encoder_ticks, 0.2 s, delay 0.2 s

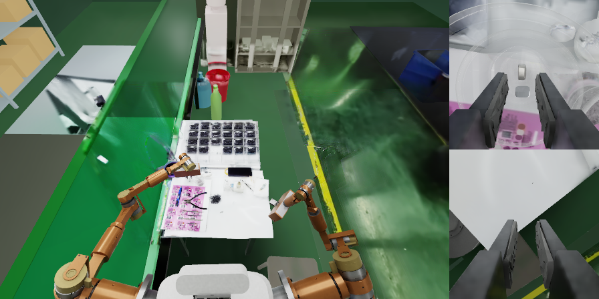R joints 126 -70 -92 -114 51 124 -5, 390 -305 123, 17 20 -96, 76 -65 0, 12. L joints 20 87 -30 -49 -56 82 -57, 664 181 39, 15 1 -99, 8 -100 0, 18. Camera -77 -18 1234, 63 -2 -78, -3 -100 1
3483,1247,1005,750,2628,3460,1994,12,2276,3036,1707,1487,1407,2985,1396,18

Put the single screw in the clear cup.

3483,1247,1005,750,2628,3460,1994,11,2269,3026,1700,1458,1404,3007,1384,17
